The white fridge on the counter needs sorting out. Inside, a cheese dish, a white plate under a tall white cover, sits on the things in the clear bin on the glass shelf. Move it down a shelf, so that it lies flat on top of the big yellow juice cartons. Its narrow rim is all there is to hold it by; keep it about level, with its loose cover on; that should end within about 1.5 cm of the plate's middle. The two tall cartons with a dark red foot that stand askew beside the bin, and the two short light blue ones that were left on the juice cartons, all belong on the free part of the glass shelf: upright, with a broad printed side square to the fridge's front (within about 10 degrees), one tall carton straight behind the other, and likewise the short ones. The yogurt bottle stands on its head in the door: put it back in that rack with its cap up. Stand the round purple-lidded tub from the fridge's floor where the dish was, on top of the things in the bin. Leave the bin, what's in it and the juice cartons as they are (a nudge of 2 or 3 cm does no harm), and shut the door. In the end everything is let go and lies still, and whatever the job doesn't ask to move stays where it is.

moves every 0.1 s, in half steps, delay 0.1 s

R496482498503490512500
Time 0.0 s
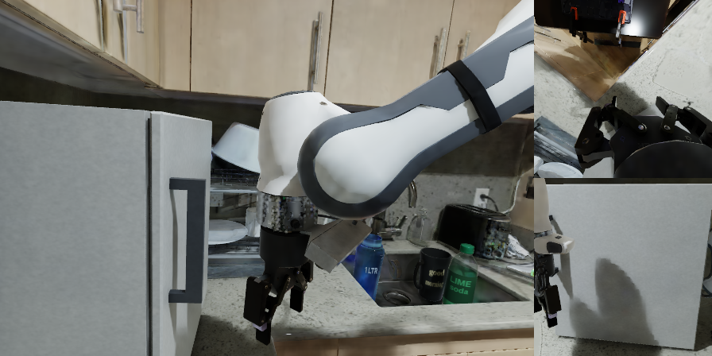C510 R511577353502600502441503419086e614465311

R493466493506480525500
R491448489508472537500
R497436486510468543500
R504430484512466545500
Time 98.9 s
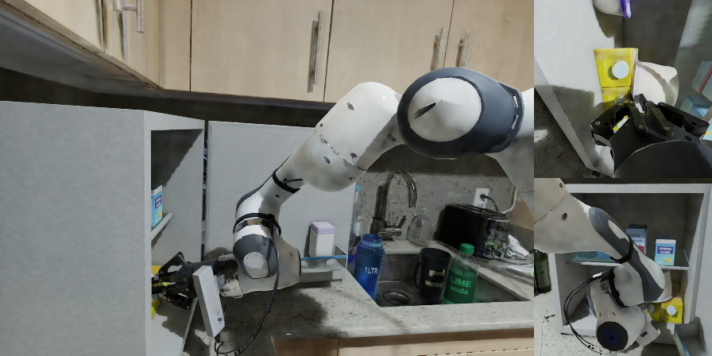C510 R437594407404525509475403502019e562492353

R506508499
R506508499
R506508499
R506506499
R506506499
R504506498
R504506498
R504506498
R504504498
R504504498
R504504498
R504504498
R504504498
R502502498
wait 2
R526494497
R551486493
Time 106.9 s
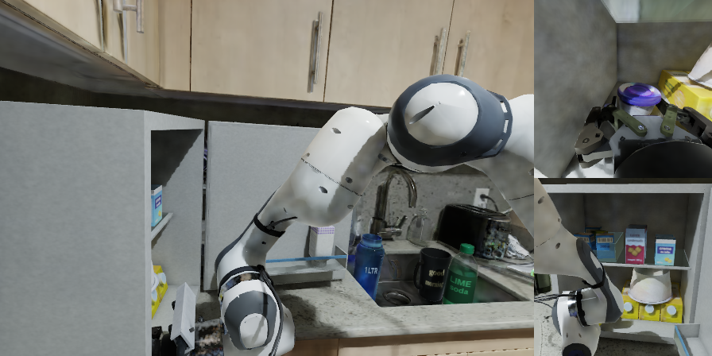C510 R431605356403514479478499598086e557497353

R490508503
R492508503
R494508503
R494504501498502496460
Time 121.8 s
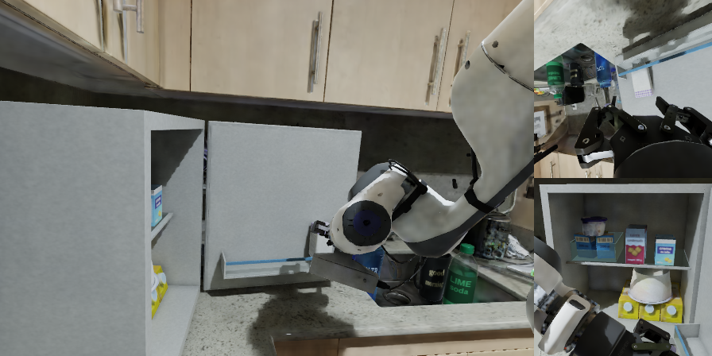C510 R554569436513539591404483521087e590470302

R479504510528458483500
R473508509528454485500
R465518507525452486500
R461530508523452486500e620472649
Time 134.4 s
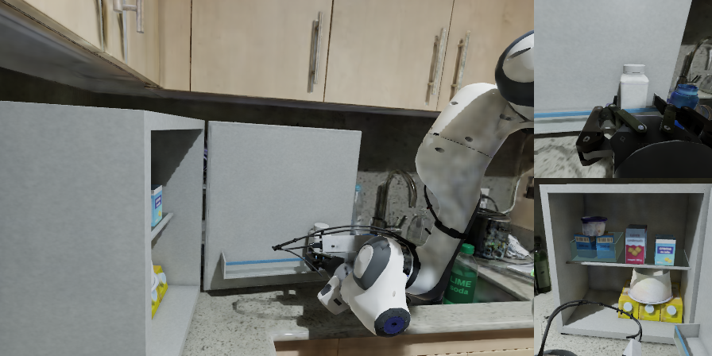C510 R548585455485506599599500515077e605475354

R500354422473522489490
R506370444485516490478
R500352456483514490484
R500354462475516489488
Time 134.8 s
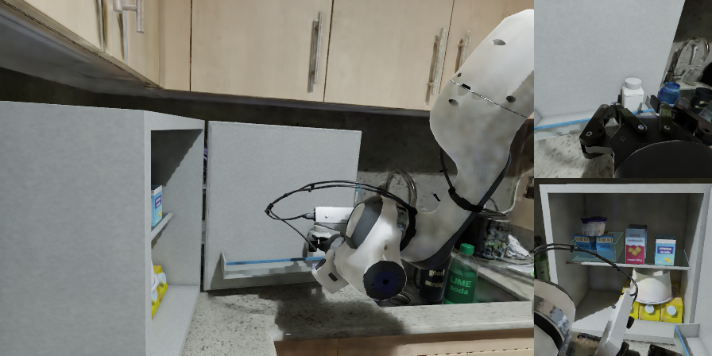C510 R547569445496520598600499504061e598467324

R490346475465518490484
R481344488468514495489e467532348
R474368495476504496492e476528397
R480386504478502496489
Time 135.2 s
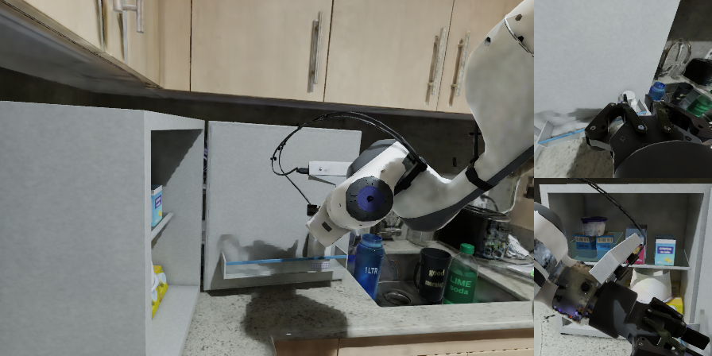C510 R545548441507538592600498494044e595469300

R491418509480500496489
R487406513470502497491
R478388516464498498491
R470366519458498498491
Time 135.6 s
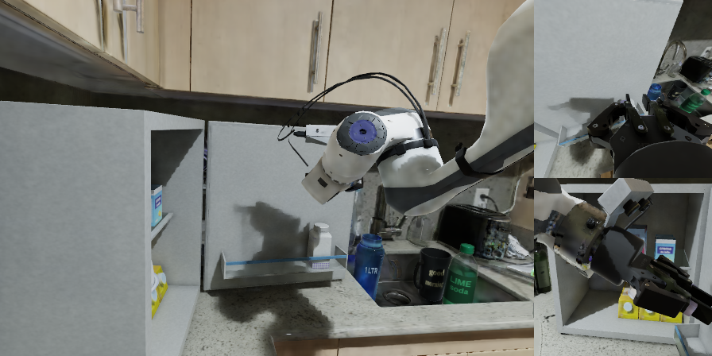C510 R544533441509547588600499490031e598470293

R463360524456492496485
R459366530454488495492e525478567
R458372540456484498486e498480578
R457370546458480498492
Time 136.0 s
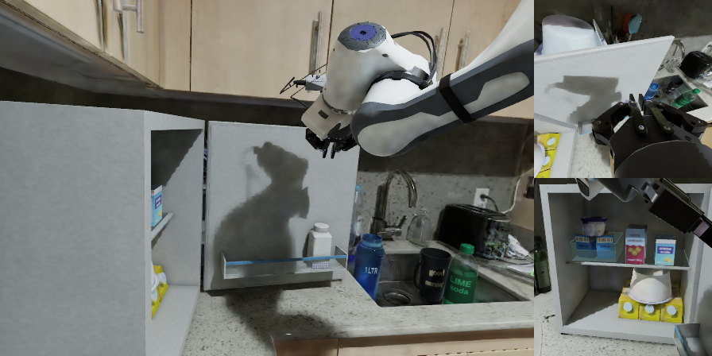C510 R541509442506563577600499492014e606468296

R456368562462478498487
R454368576464476500494
R452406596470478503493e469486652
R449444609476480504500e468492660
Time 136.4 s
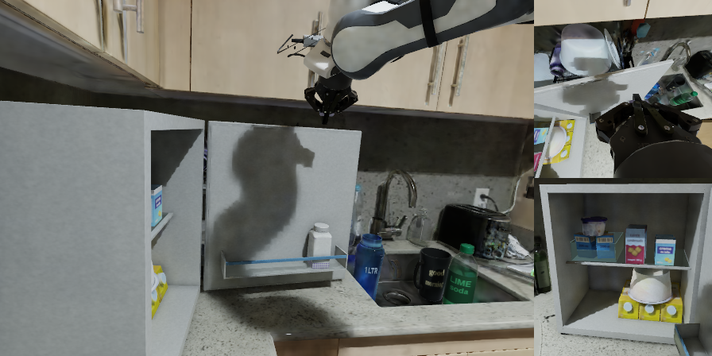C510 R537489447499574568600500501001e605466307

R452474620480482502500
R462488597484486502500
R466494597488488503500
R470496600492490503500
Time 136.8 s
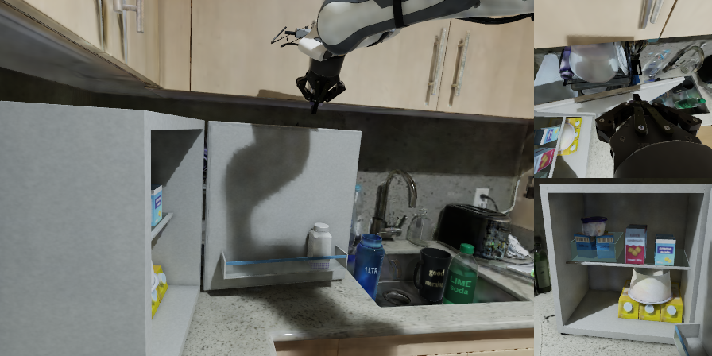C510 R531486460494578562600503506000e602466323

R469498607494490501500
R477498592496492500500
R479510594496492500500
R478520596496492500500
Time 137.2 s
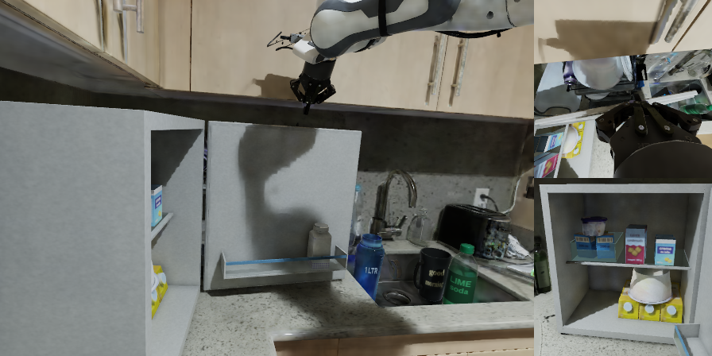C510 R528487471490579561599505509000e601468336

R476524596496490500500
R481548570496492500500
R487568545496492500500
R494570523500494498500e514506521
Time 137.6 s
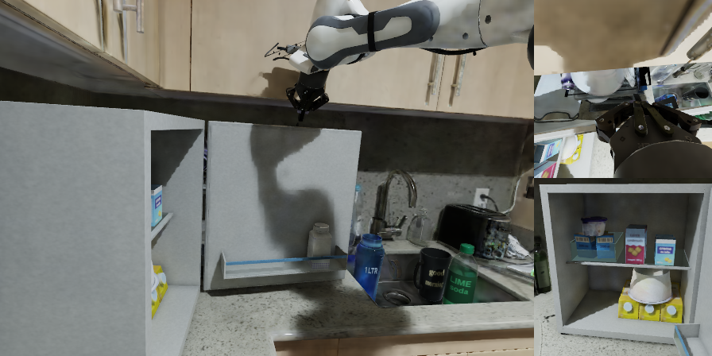C510 R526494480488580559599507511000e601470345

R500558502e515496495
R511544489502496498500
R518526480
R523514470502500500500
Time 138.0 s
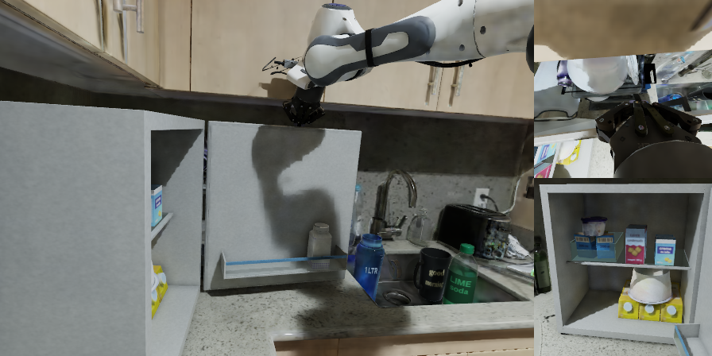C510 R524502480486580558599507513000e602470345

R526504456500500502500
R529502449500498502500
R535502435498498504500
R538504423497498506500
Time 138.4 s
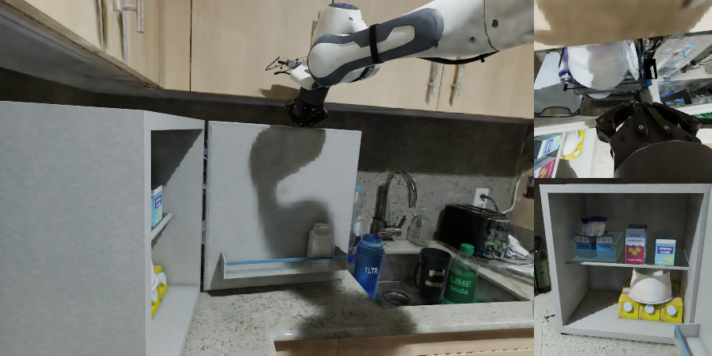C510 R525501474483580557598512513000e602468337

R539510409495498506500
R541516396494498503500
R538518397494498501500
R533520395494498501500
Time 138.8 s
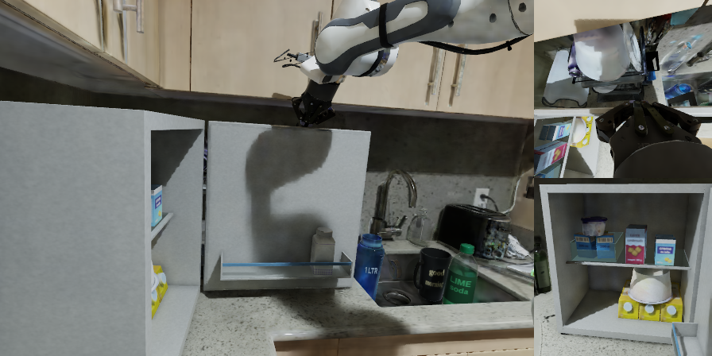C510 R527500462477581554597519513000e601466324

R529520392494498503500
R525522388491498505500
R523522410492498501500
R515522407492498501500
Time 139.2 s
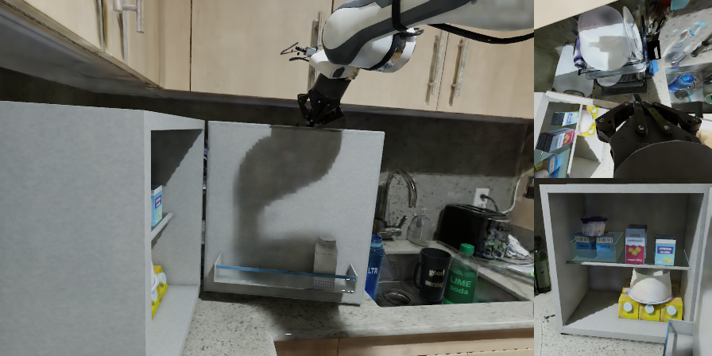C510 R529500449473581552596525512000e600466310

R506522404492496503500e520510424
R498522395489494505500e526514422
R499524411490494503500
R493524407487496505500
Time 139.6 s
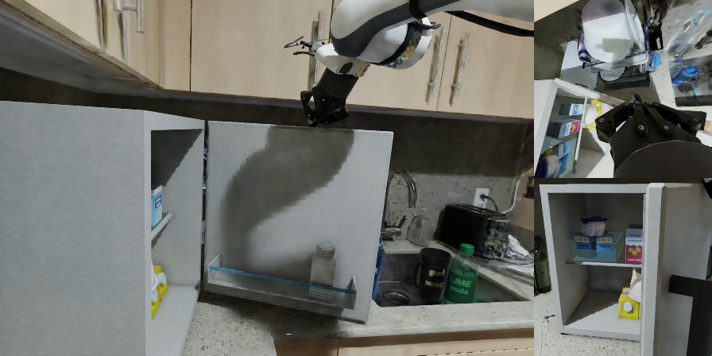C510 R528500437469581550595529512000e602468300

R487524404487496505500
R482522398487496507500
R484522414489498505500
R479522411487498505500
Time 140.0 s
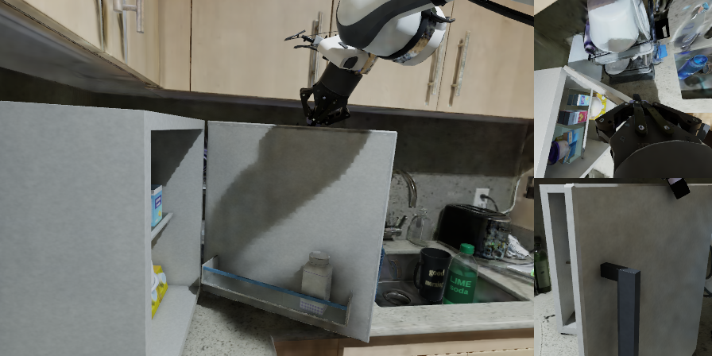C510 R524501426465581548593534512000e604470292

R471522409487498505500
R463520404485496507500
R468520420487496505500
R460518420487496505500
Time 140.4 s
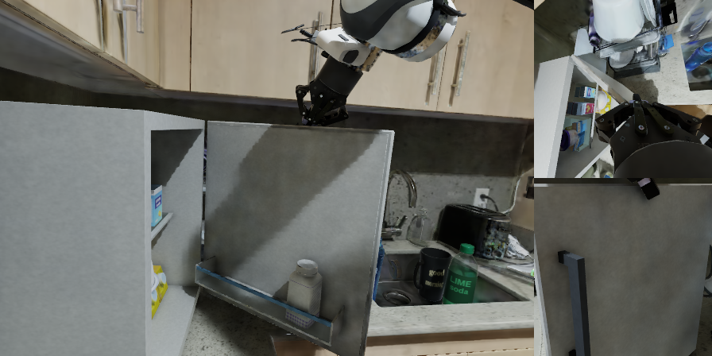C510 R520502415461581544592538511000e606472286

R450518421487496505500
R440516418485498507500
R449516431487498505500
R441516430487496505500
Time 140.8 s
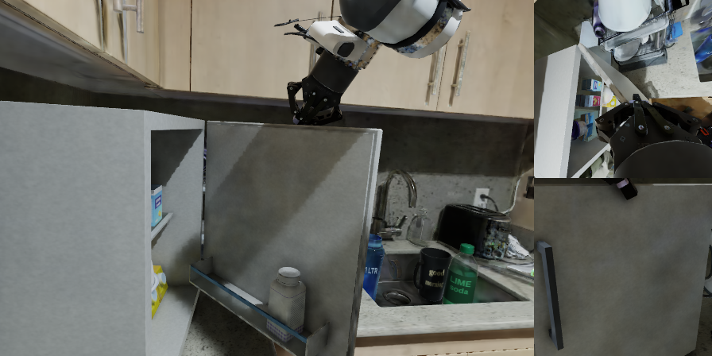C510 R513502405458581541590543509000e608473282

R435516429485496505500
R427516426485496505500
R438514439488496503500
R430510441485494505500
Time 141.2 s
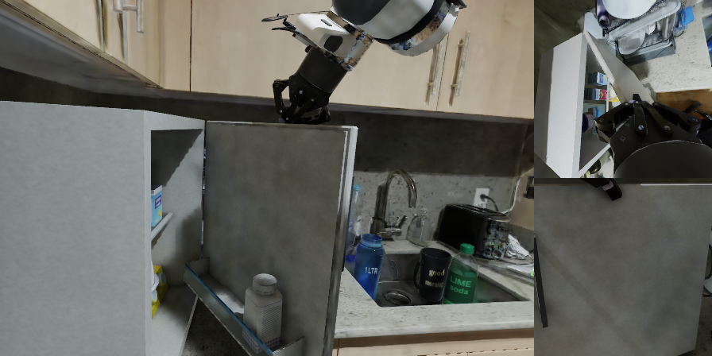C510 R505504397455581537589546507000e608474281

R419506444485494507500
R409502445483494506500
R420500456485494505500
R408500459483494504500
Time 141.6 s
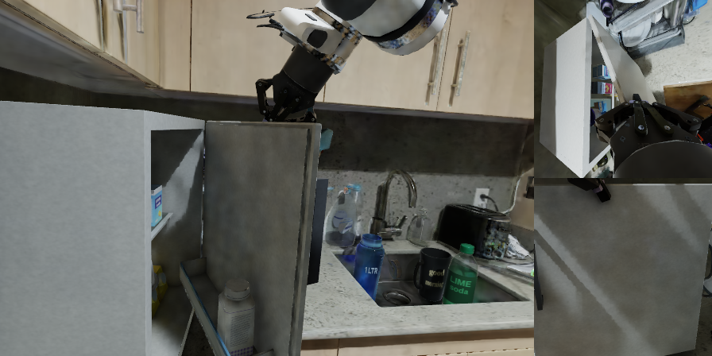C510 R497504390452581533587549505000e607474281

R400500460483492506500
R407500469483492506500
R400498472483492506500
R396498478483494506500
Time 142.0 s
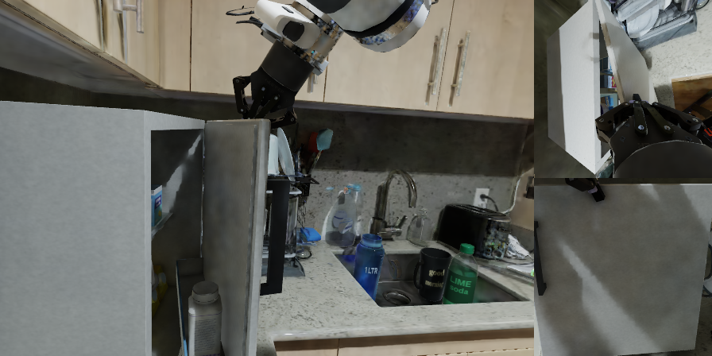C510 R487505384450582528586551503000e605473284

R401496486485494507500
R406494491487494507500
R416494496489494505500
R424492500492496503500
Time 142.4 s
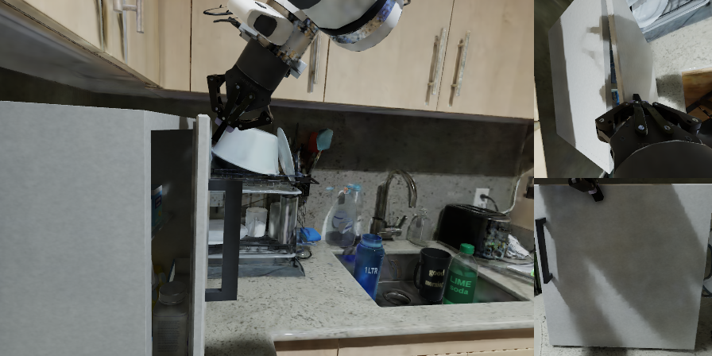C510 R476506380448582523585553501000e602471290

R441492506494496501500
R457490510
R471490513
R478490516
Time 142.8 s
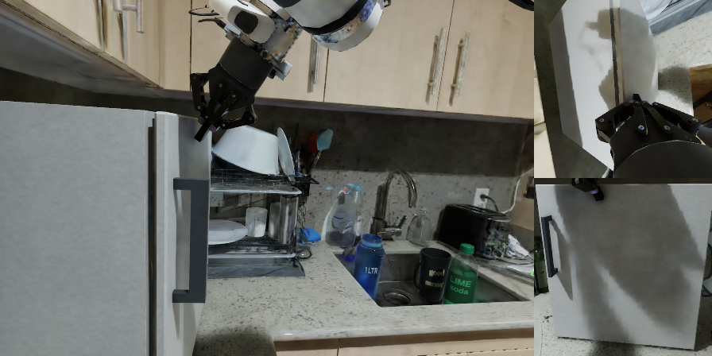C510 R471506379447582520584554500000e600470293

R506492517
R532492517
R559480514502498500526
R582470506502496498526
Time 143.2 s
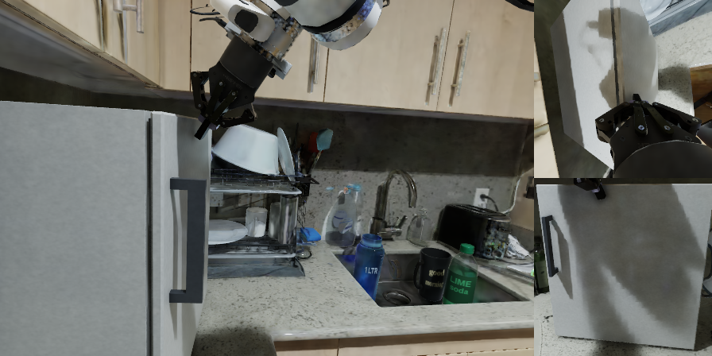C510 R473504381447582521584555499002e601470293

R575476493500496498524
R580468484500496498540
R585464478500494498535
R595458477500494500540e529526435
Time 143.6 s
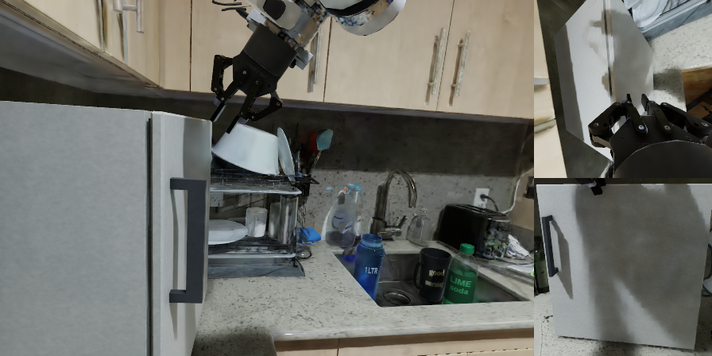C510 R483498382447582521584554499038e604471289

R601452478502494500540e529528433
R576470481502496500538
R550488485502496500529
R525504488500496498520
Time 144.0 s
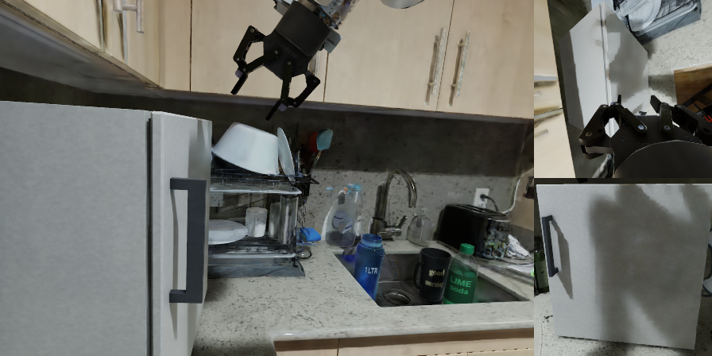C510 R494491380447582522584555499077e607473283

R515512491498494498510
R513512495498494498500
R510510497498494500500
R510506497
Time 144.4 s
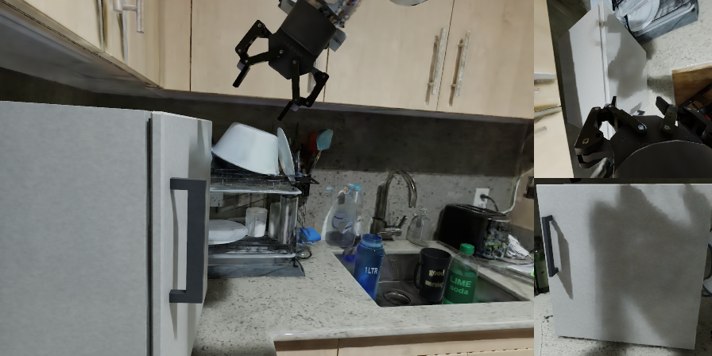C510 R495492379447582521584554500087e608474281

R508502499
R506498497
R502498496
hold
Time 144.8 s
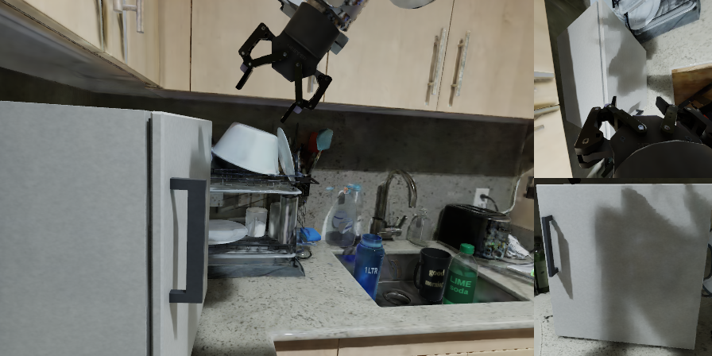C510 R496492379447582520584554501087e608474281

hold
hold
hold
hold
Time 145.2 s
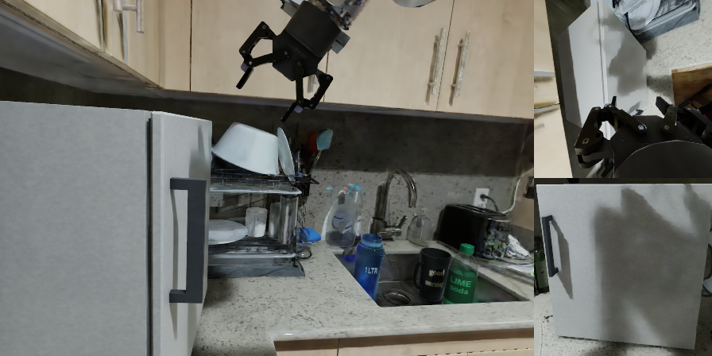C510 R496492379447582520584554501087e608475280

hold
hold
hold
hold
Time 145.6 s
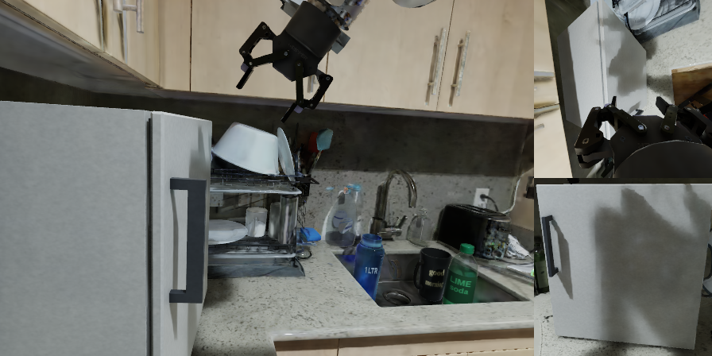C510 R496492379447582520584554501087e608475280

hold
hold
hold
hold
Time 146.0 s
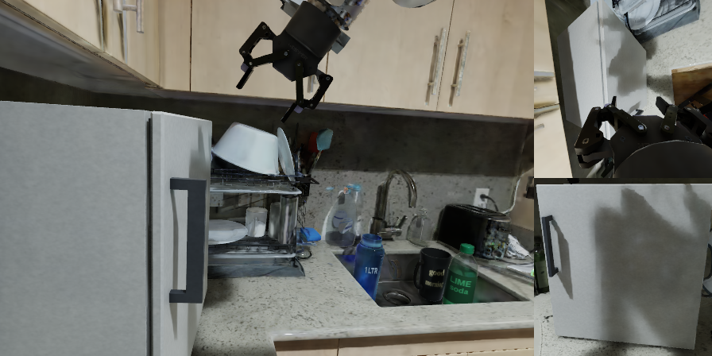C510 R496492379447582520584554501087e608475280

hold
hold
hold
hold
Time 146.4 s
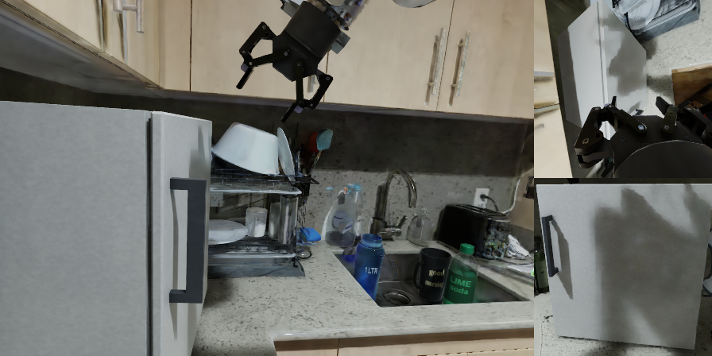C510 R496492379447582520584554501087e608475280

done
